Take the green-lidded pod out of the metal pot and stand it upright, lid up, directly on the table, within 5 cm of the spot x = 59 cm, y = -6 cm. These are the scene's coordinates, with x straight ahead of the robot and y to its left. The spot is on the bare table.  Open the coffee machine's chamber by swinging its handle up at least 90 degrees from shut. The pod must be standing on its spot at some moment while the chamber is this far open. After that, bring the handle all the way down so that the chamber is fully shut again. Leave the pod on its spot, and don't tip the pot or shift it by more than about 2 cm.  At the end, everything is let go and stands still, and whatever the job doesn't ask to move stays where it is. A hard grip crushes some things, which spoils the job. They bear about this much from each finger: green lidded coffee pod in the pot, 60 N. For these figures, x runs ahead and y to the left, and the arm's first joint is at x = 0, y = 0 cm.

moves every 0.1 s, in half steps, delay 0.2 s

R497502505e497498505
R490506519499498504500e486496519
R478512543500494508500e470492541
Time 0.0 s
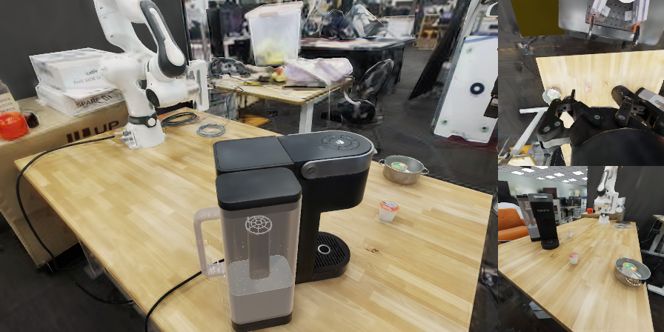C530 R624548387493600498430494429089e671445283

R465520575501490514500e449490570
R458532609502488520500e430490603
R458548642505488522500e413496633
R462568667508486521500e400508658
R470590686512486520500e396524677
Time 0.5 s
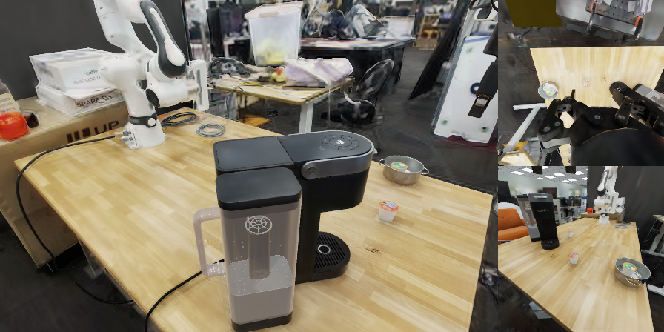C530 R619551395485599498433489426089e666445290

R478610699514486518500e395542690
R489630701517486515500e402564696
R501646700520488510500e410584695
R520658692522490508500e423600686
R533664677523492503500e436612673
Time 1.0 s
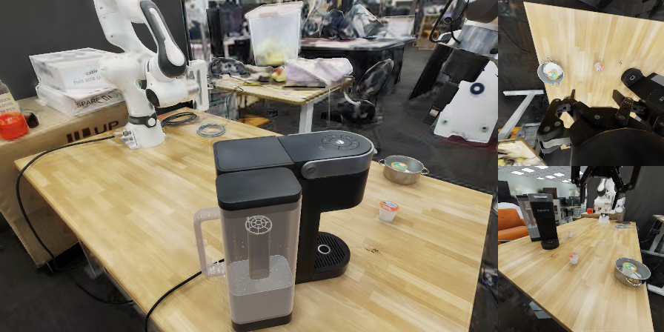C530 R615567424472596505441487421089e651449317

R543662656522492499500e449616654
R546652633522494497500e462616633
R544632611520496498500e474606608
R535604589518496498500e483588583
R524570566514496499500e492564557
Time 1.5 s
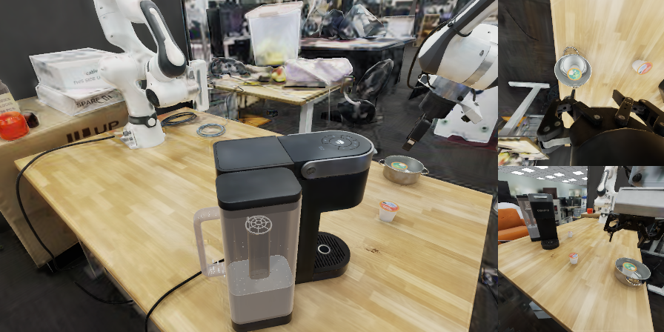C530 R622597448471595514444495418089e640465344

R510534549510498500500e499540533
R502510536508498500500
R496496528507500503500
R496492521507500503500
R498494519507500503500
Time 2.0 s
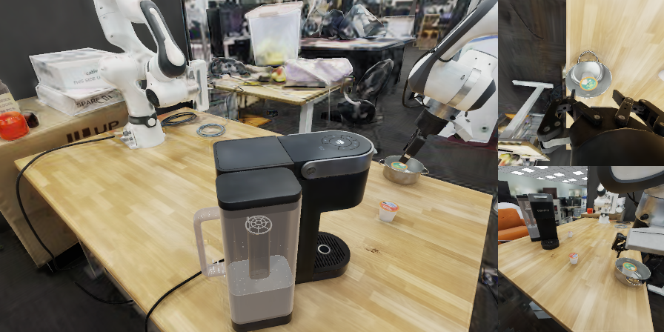C530 R626609456472594518445500417089e638475353

R499496516
R501498512
R502500508
R501500504
hold
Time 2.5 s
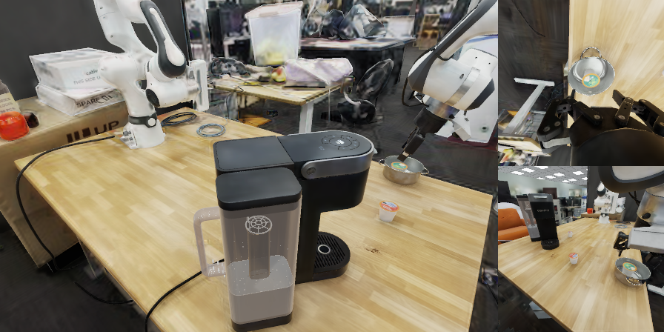C530 R626608458471594520445501417089e638476353

hold
hold
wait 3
R501512504498500498484
R502524508498500498484
R502538508495498497488
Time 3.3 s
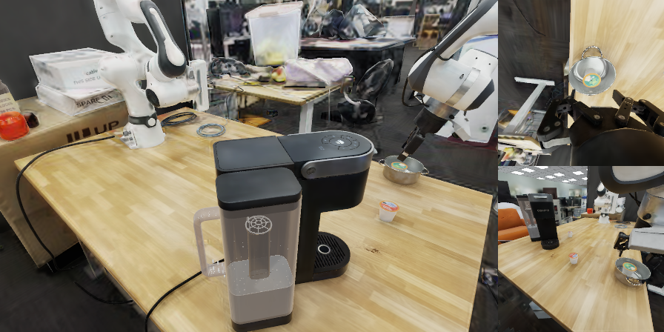C530 R626608458471593521445501417087e638476354

R501544506495498497500
R501540504495498497500
R500534502
R500526502495498497500
R500522502
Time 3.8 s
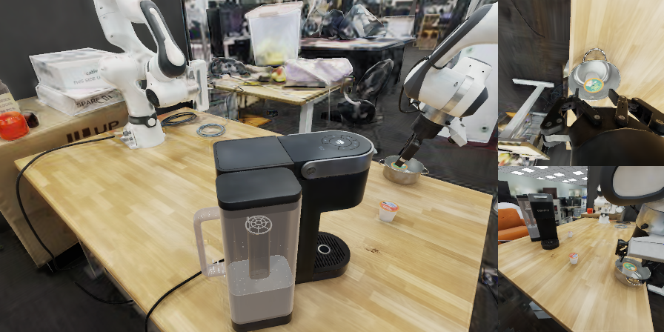C530 R626614459472594519445501416073e637480356

R500514502
R500514498
R501514496
R501516496
R501514496
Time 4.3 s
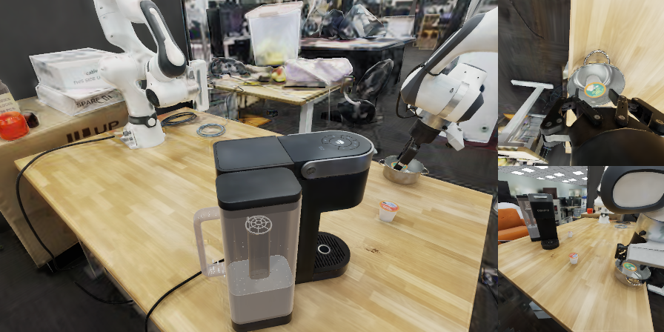C530 R626618459473595518446501416073e637483358

R502508498
hold
hold
hold
hold
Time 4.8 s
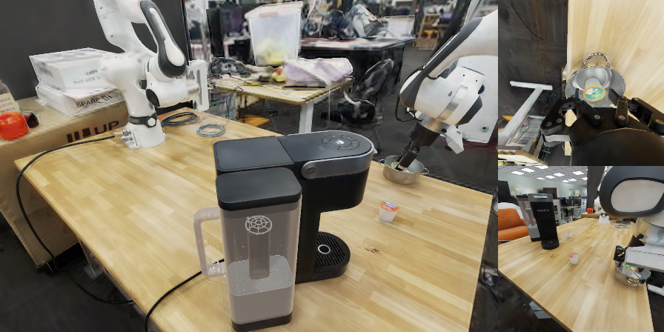C530 R626620458474595517446500416073e636484358

R500498502498500498460
R500496500498500498460
R500496500498500498460
R502496498498500498460
R501496496498500498460
R501496496498500498460
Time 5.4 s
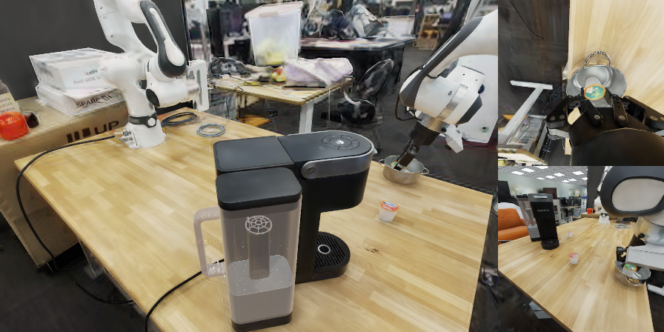C530 R626620459473595518446501416050e637484359

R505482493498502500460
R508468490500502502490
R510434488503504505490
R513402485506504507490
R504378472504504507490
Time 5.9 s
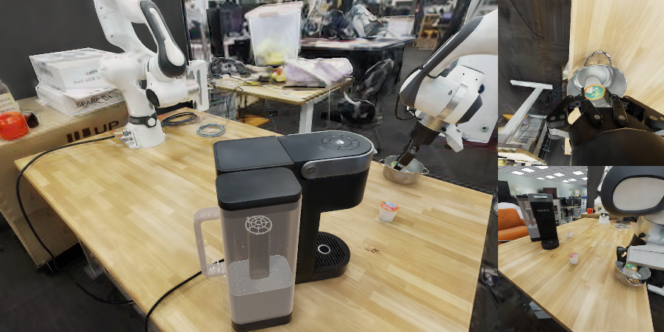C530 R626619460474595518446501416049e637483358

R493368458
R468388435496496503490
R447414415494490499490
R444444410491490498490
R437470403491490498490
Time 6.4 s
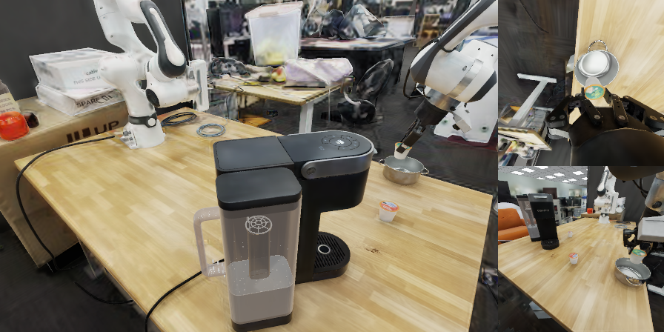C530 R625601461471593523447504416049e639473351

R439484403491490498490
R447492411493492497490
R445492412493490497490
R443490414495490497490
R446488419497492496490
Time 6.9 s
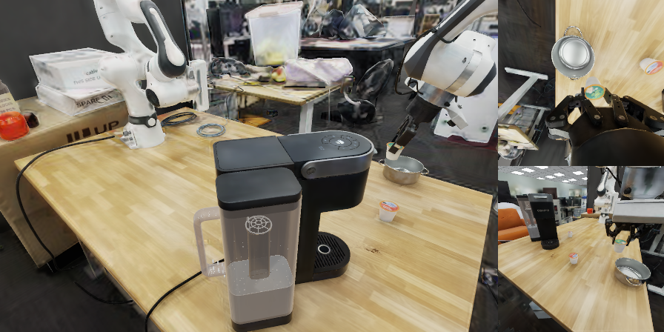C530 R612597449469594517454502411049e636467344

R442488418497492496490
R440488417497492496490
R445488422497492496490
R442488420499492496490
R442488418499490496490
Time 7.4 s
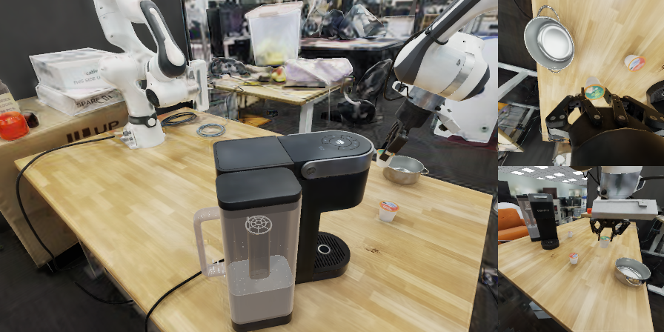C530 R599597438469594513462500408049e633464339

R447490423499492496490
R447498421497492496490
R445508422497492496490
R454510428499492496490
R464534438499494496490
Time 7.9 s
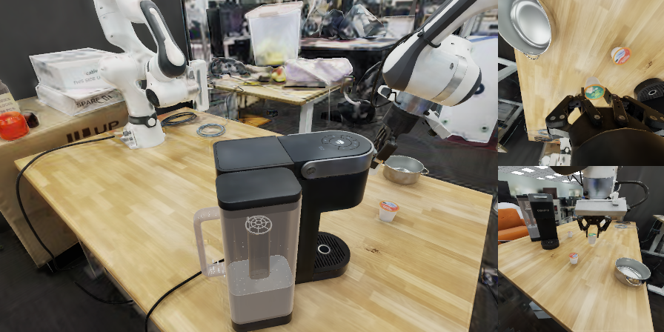C530 R586597428469595510470500405049e630462335

R475556448499494496490
R485564460
R495572475
R503572485
R505564495
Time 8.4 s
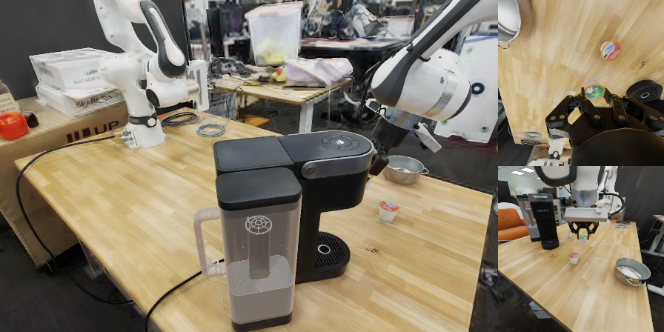C530 R578604419470595507475499403049e627464335

R504552501
R503542505
R499530506
R499524506
R499520504
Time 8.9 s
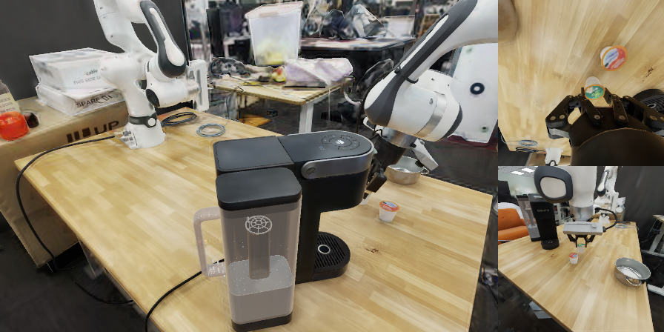C530 R579615417471595507475499403049e624469340

R499520504
R500522502
R500524502
R500518502
R501512504
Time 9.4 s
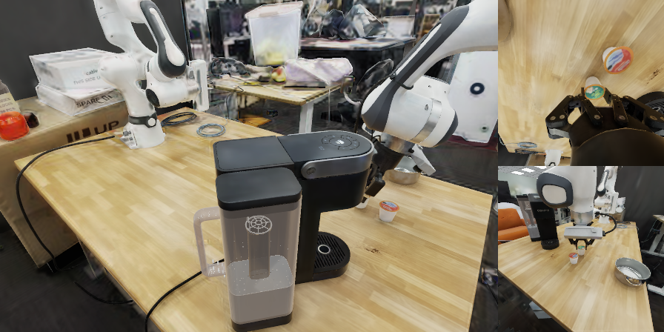C530 R579619417471595507475499403049e623472342

R501506504
R501502504
R502504502
R502504500
hold
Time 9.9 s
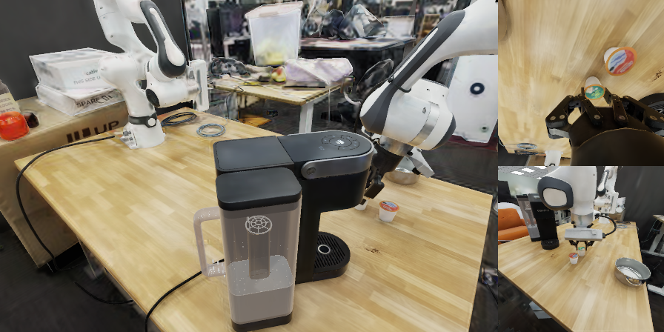C530 R579620418471595507475499403049e623473343

hold
hold
hold
hold
hold
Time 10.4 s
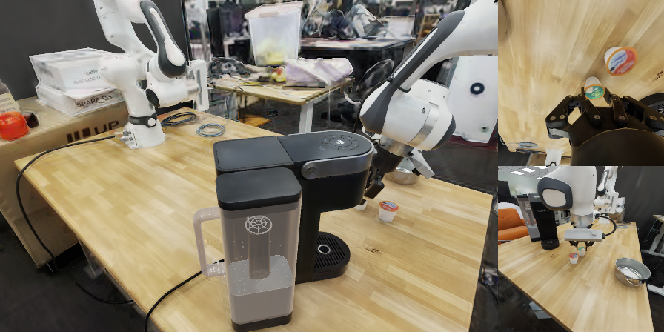C530 R579620418470595508475500403049e623473343

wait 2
R502502500500500500525
R502500500500500500525
R502474500500500500525
R500446500500500500517
R499402494501494512507
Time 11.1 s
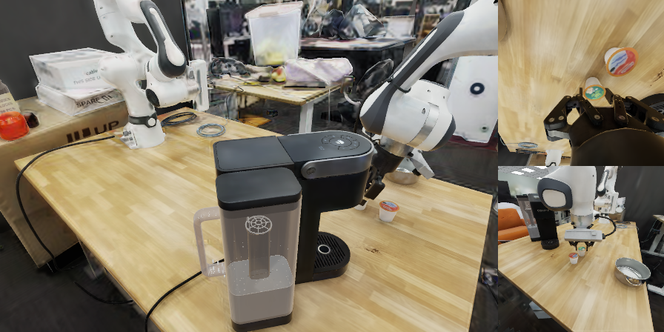C530 R579621418470595508474500403062e623472343

R499364486501490524500
R503346454498482539500
R507338427498478549500
R512376430498482537500
R512390410498482537500
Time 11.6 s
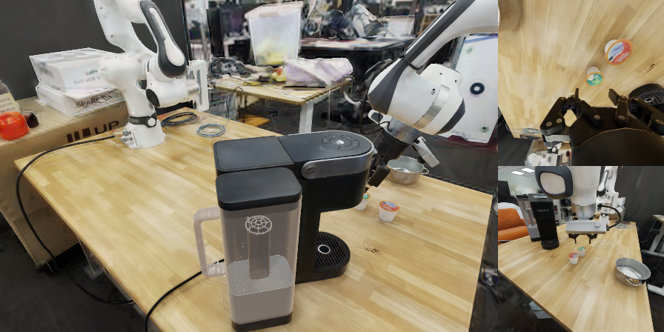C530 R577608419460591508479499402074e629466339

R505400389498480541500
R501400369498476547500
R506392362501476551500
R506382364501476553500
R502376365501476555500
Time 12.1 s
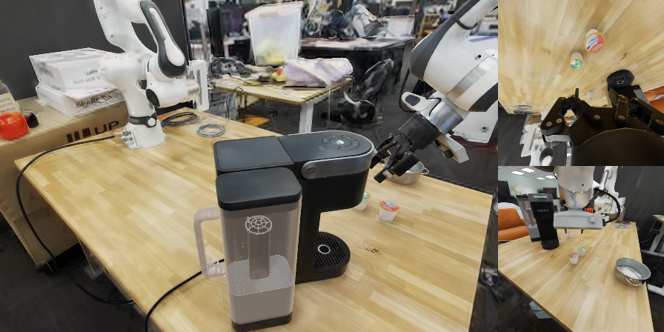C530 R578592405437578502490495401074e641455330

R499400398502484540500
R492398404502484540500
R483392401503482544500
R467376401501480551500
R459368404501480555500
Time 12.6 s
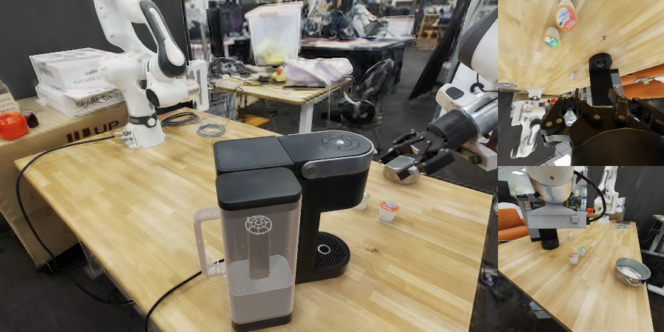C530 R578578388419558494504495400074e649449318

R458378425502482549500
R461394443502484540500
R476424462501490526500
R488446474499494516500
R497460478498496511500
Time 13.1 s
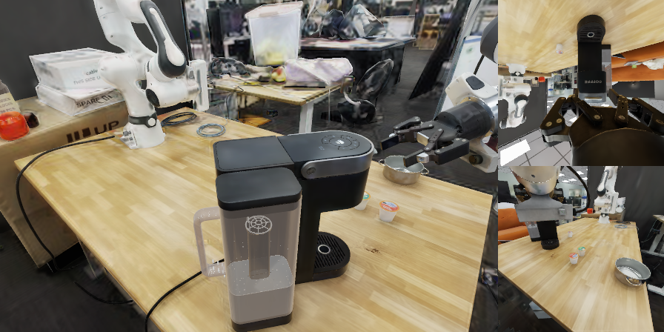C530 R570562376408535485516499401074e651447312

R500466480498498509500
R502468481498498509500
R502468481498498509500
R503472483499498506500
R503480487
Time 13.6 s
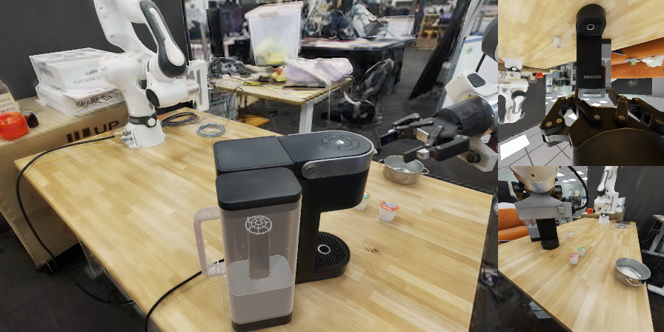C530 R569559375406531484517500401074e652446311

R502490489
R498498492
R497502495
R498504498
R498504502
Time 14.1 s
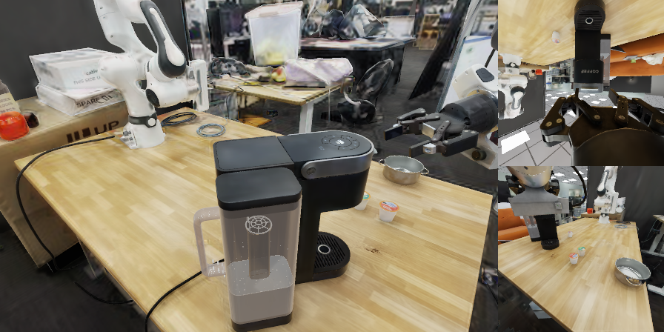C530 R569555373406529484517501402074e653446308

R501504504
R501504504
R499504504
R499504504
R499504504
R499504504
R499504504
R484504503499500504500
